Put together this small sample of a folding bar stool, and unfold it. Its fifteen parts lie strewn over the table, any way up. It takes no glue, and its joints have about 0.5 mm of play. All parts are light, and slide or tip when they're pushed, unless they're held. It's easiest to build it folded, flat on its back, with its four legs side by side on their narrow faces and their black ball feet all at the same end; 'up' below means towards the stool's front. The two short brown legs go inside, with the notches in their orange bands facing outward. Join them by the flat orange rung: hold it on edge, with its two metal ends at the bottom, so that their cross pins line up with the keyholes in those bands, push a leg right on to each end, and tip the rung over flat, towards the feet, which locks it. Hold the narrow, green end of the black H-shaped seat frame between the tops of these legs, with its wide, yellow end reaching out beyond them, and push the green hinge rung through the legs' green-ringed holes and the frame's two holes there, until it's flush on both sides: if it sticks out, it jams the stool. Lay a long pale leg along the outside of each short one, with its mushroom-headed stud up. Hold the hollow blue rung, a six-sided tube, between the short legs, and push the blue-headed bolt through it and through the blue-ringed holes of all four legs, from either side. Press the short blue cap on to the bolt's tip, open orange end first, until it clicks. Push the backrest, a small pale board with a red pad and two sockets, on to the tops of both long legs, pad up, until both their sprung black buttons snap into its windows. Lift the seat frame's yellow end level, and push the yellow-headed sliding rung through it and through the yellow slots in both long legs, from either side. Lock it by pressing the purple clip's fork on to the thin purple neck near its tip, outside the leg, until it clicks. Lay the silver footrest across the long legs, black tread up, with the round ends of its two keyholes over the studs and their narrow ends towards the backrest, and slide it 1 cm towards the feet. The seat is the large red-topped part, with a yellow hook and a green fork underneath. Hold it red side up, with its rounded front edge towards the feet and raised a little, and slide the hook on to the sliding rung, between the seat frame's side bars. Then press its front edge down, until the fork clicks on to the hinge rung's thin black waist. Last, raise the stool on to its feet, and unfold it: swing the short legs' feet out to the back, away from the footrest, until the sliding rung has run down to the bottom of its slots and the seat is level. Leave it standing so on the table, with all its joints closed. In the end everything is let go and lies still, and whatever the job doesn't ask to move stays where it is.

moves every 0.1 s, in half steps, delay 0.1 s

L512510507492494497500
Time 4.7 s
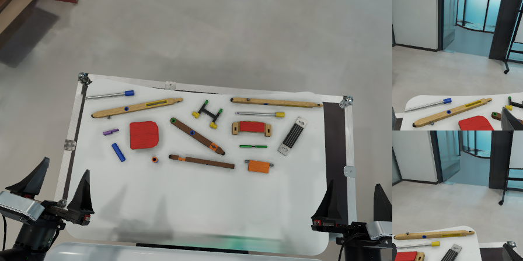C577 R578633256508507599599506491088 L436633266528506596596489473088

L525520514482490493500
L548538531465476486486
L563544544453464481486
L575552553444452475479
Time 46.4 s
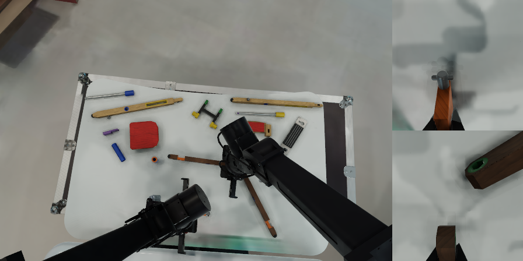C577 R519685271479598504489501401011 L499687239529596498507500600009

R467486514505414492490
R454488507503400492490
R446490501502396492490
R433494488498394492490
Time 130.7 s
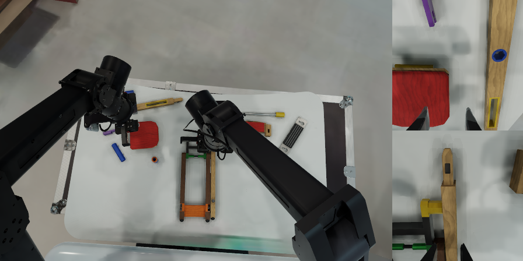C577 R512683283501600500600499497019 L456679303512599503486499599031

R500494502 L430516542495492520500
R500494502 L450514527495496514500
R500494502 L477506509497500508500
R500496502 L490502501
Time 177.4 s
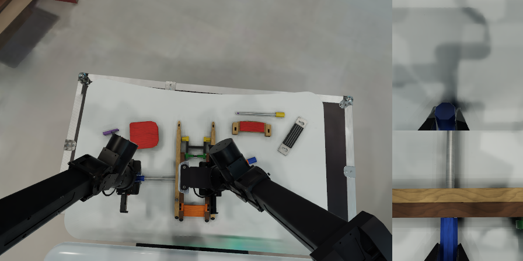C577 R498689261443582501502500600014 L461691262517598500503499600015

L512500501
L514500501
L514500499
L514498499
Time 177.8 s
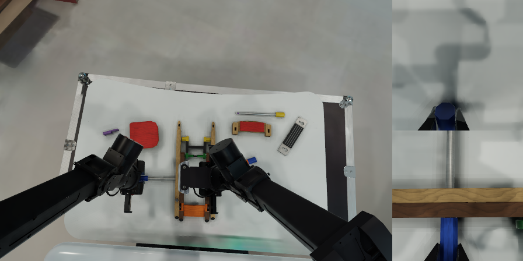C577 R498689261443582501502500600014 L463690262517598500503499600015

L514500499
L514500499
L514500501
L514498501
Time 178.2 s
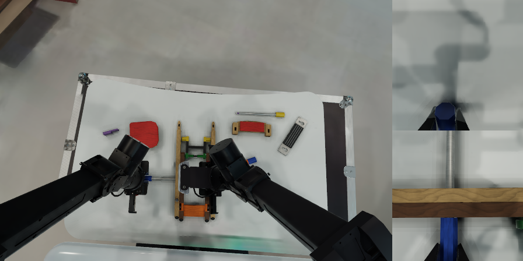C577 R498689261443582501502500600014 L466690262517598500503499600015

L514498499
L514500499
L514500499
L514500499
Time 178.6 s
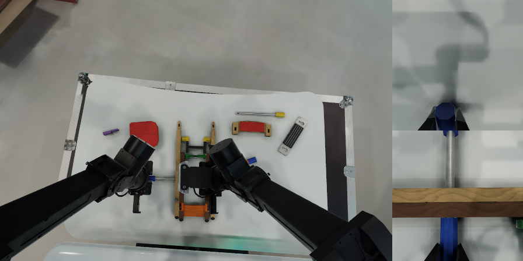C577 R498689261443582501502500600014 L468690262517599500503499600015

L516500499
L514500499
L512500499
L510498499
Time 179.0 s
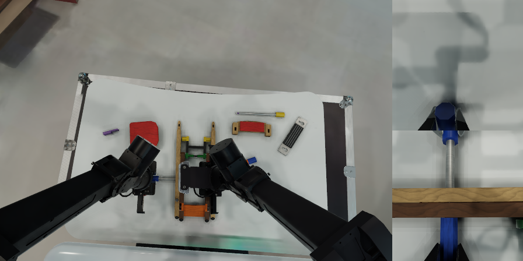C577 R498689261443582501502500600014 L471690262517599500502499600015

L508498500
L504500500
hold
hold
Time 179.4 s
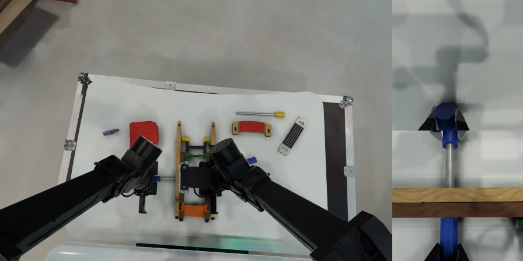C577 R498689261443582501502500600014 L471690262517599500502499600015

hold
R498500498500500502514
R498500500500500502512
R504492500500500502510
R510484499
R520472499
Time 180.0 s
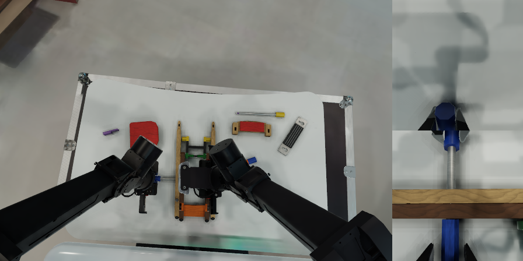C577 R498689260442582501501500600025 L472690262517599501502499600015

R526466500
R534474504500498498500
R539484508500494498500
R567492518500486498500
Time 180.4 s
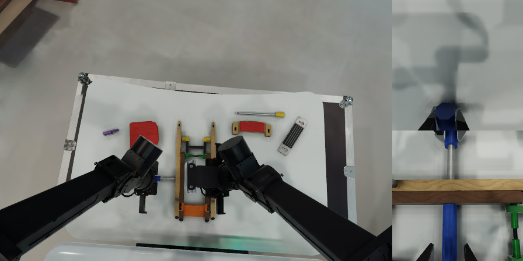C577 R503684261442582501501500600025 L472690262517599501502499600015

R590494530502478498500
R615496537502472498505
R626500536500466498505
R624500526498466498500
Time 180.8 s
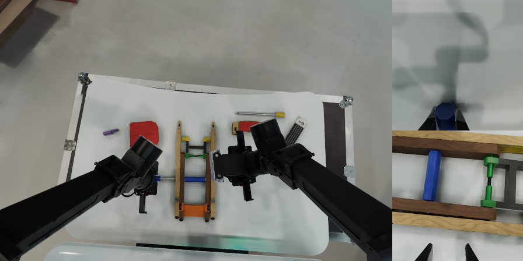C577 R520683269443582495490499599028 L472690262517599501502499600015

R618500521498466498500
R585498511498472500500
R558498502498478500500
R528498492496486500500
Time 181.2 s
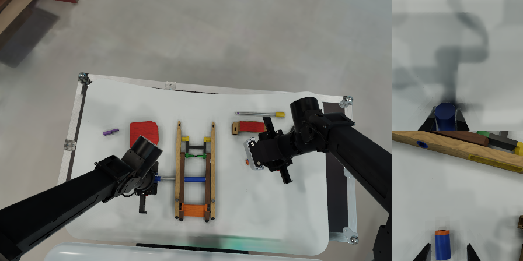C577 R539682275445582487474498596029 L472690262517599501502499600015

R511500491496494500500
R505502492
R504502494
R504502494
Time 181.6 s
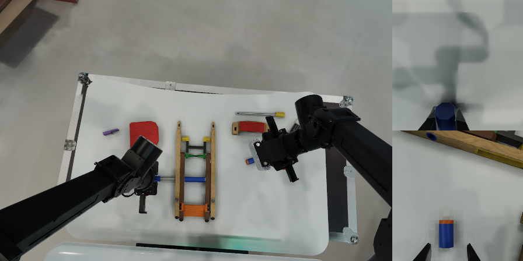C577 R541682275445582484470498595029 L472690262517599500502499600015

R504500494
R504500496
hold
hold
hold
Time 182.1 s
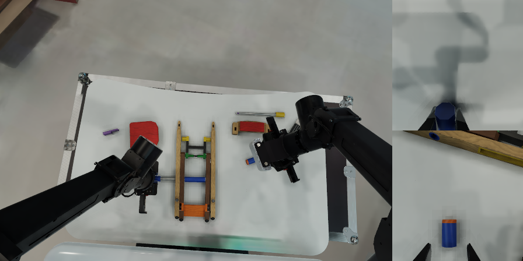C577 R541682275445582483470499595029 L472690262517599500502499600015

hold
R498508498
R494516496
R490524497
R490524497
R490520499
R492518500
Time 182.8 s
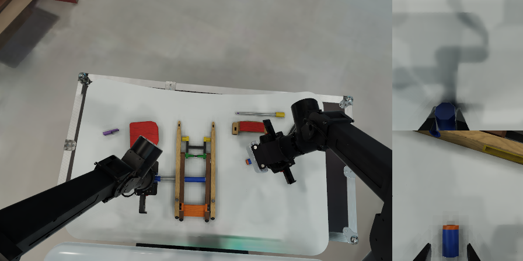C577 R540686274445582483469499595029 L472690262517599500502499600015

R492516500
R494516498
R494514498
R492514498
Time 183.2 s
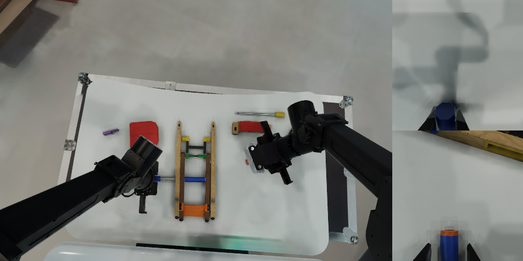C577 R539689274445582483469499595029 L472690262517599500502499600015

R494508500
R496504500
hold
hold
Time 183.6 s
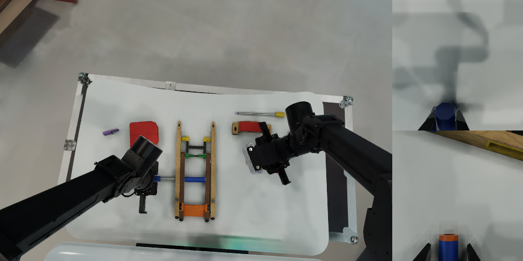C577 R539690273445582483469499595029 L472690262517599500502499600015

R498502500498500498470
R498502498498500498470
R500500498500500500484
R502500500500500500485
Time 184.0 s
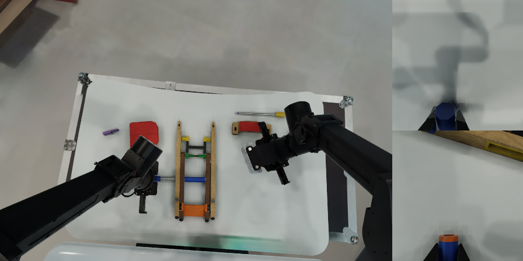C577 R538690273445582483469499595015 L472690262517599500502499600015

R502500500500500498486
R502500500500500498486
hold
R502492500
R502482500
R500470500
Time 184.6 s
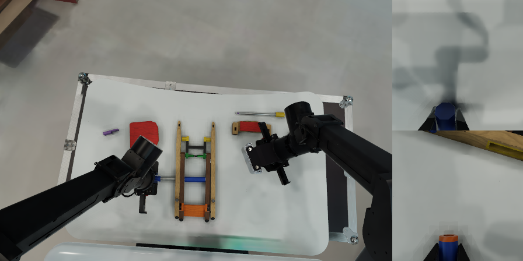C577 R538690273446582482469500595015 L472690262517599500502499600015

R498462502
R482468493502508502490
R467478480500516504490
R434482462500530504490
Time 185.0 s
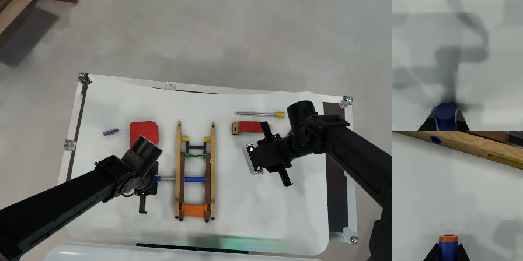C577 R537685271446583484472500596015 L472690262517599500502499600015

R411482453502544506490
R409480460502544508490
R422482475504542508490
R453496493504528504490
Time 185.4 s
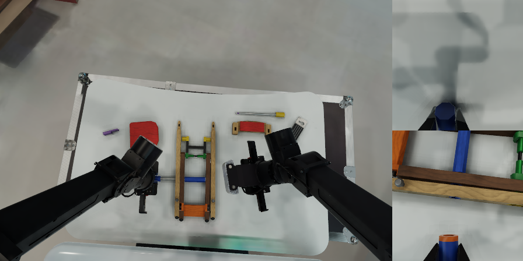C577 R524683260444582494492502600015 L472690262517599500502499600015

R476508505502518504490
R489524511502508504490
R493536508
R490530507
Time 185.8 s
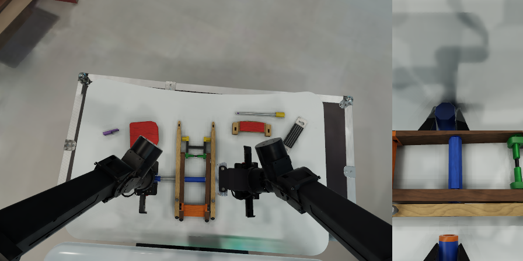C577 R520686259443582500503502600015 L472690262517599500502499600015

R487520509
R485508509
R487502509
R491498509
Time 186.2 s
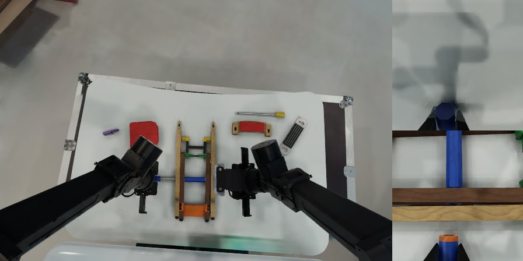C577 R519690259443582500503501600015 L472690262517599500502499600015

R492496506
R494496506
R494496506
R494496506
R494498504
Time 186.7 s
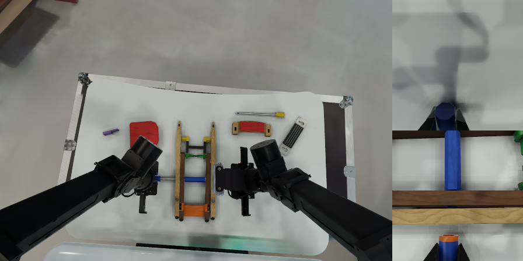C577 R518690259443582501503501600015 L472690262517599500502499600015

R496498502
R496498500
hold
hold
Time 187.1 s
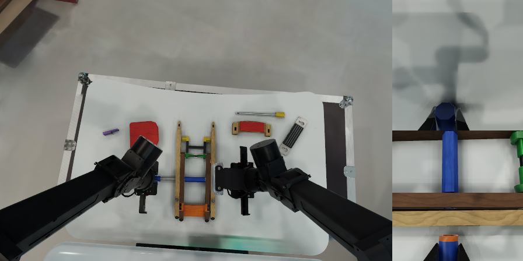C577 R518690260442582502503500600015 L472690262517599500502499600015

R496498500
R494500500
R492500500
R490500499
R490500501
R494500500
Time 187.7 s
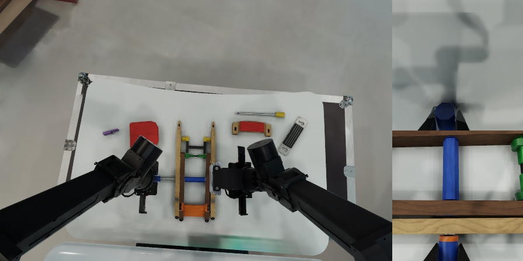C577 R516690260442581501502500600015 L472690262517599500502499600015

hold
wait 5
R500500502 L502498500
R500500504 L502500500
L506500500
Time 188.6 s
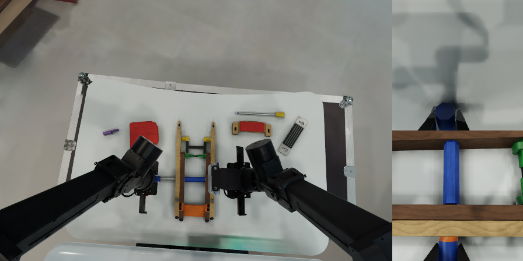C577 R515690260442581501503500600015 L472690262517599500502499600015

L510500499
L512500499
L510500499
L510500501
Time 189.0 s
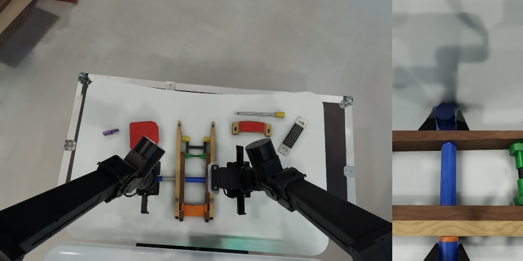C577 R515689260442581502503500600015 L473690262517599500503499600015

L510500501
L510500499
L510500499500500500490
L510498499
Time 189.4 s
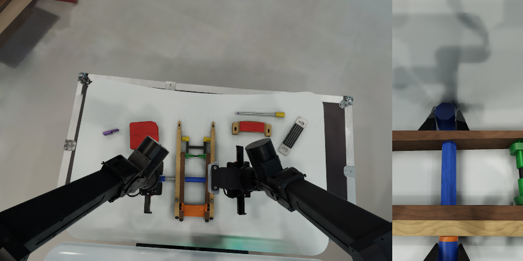C577 R515690260442581502503500600015 L475690262517599500503499600015

L512498499
L512500499
L514500501
L512500501
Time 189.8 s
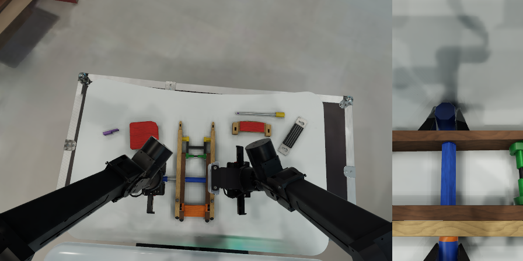C577 R515690260442582501503500600015 L477690261517599500503499600015

L512498499
L512498499
L512500499
L512500501
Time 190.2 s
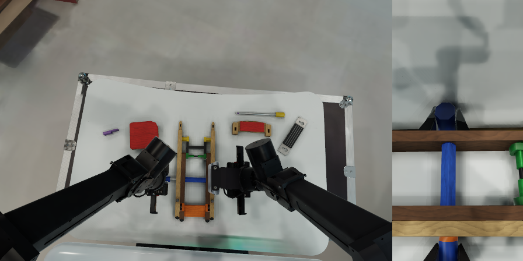C577 R516690260442582501503500600015 L479690261517599500503499600015

L512500501
L510498499
L508498500
L504500500
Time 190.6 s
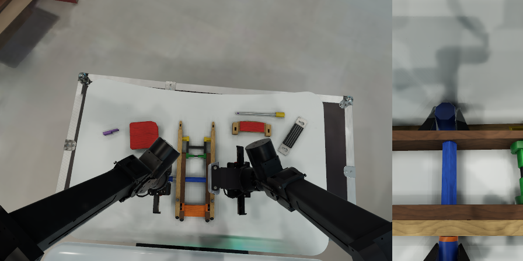C577 R516690260443582501503500600015 L480690261517599500503499600015

hold
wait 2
L504500500
L504500500
L508498502
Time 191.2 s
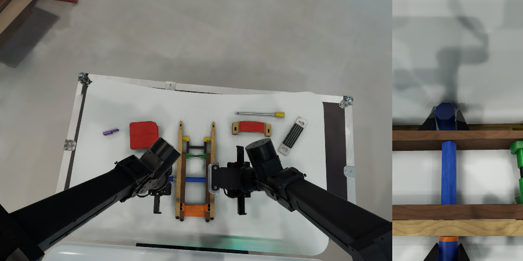C577 R516690260443582501503500600015 L481690261517599500503499600015

L510498501
R496498498 L512498499
R494498498 L512500497
R494498498 L512500497
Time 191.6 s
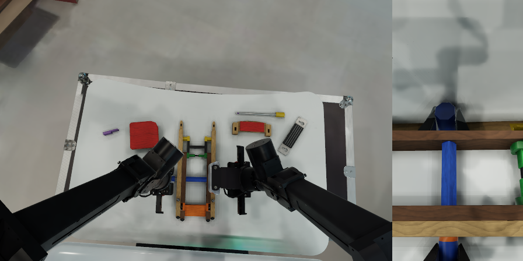C577 R516690260443582502503500600015 L482690262517599500503499600015

R496498498 L512498499
L510498499
R496498498 L510498499
R496498500 L508500500
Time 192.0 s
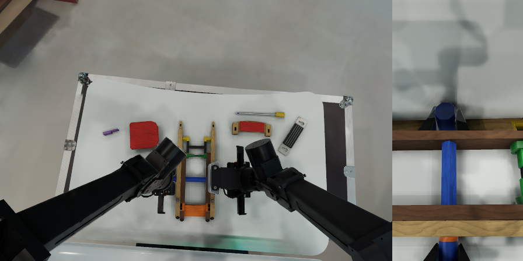C577 R516690260443582502503500600015 L483690261516599500503499600015

R496498498 L508500500
R496498498 L508498500
L510498499
L508498500
L508498500
L508498500
L508498500
L508498500
R500500500 L506500500
R502502500500502500490 L502500500500500498490
R502500500500502500514 L500500500
R502500500500500500513 L498500500500500500490
R506492500500500500510 L498500500500500500514
R518486503 L494500498498500502514
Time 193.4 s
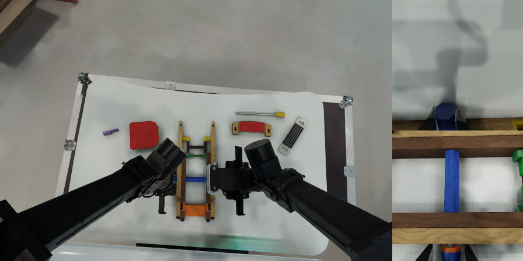C577 R514689260441581501503500600026 L483690261516599501503499600015

R526472502500502494500 L490484499498500502511
R534470502500504492500 L482470501
R543482511499504488500 L476460499
R546496523497504488500 L476456501
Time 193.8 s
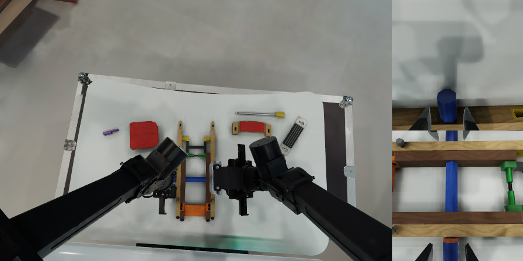C577 R515683261439579502502499600026 L484687261518598500503499600027

R564506556497506484509 L476474499498500506500
R577510581497506484509 L480490499
R593514602497506480513 L482500499
R597514606495504480509 L484500499
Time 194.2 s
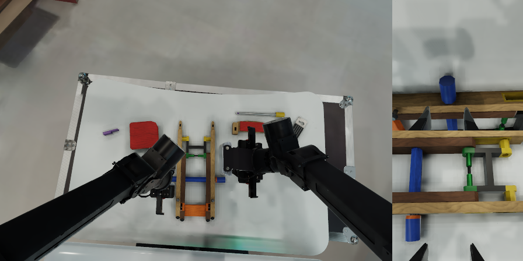C577 R523680274441581504504498600036 L483683261518598500503499600027

R596514600495502480508 L484500501
R594514592493502480500 L486500501
R576516561493502482500 L490498503
R562518536493504482500 L494500500
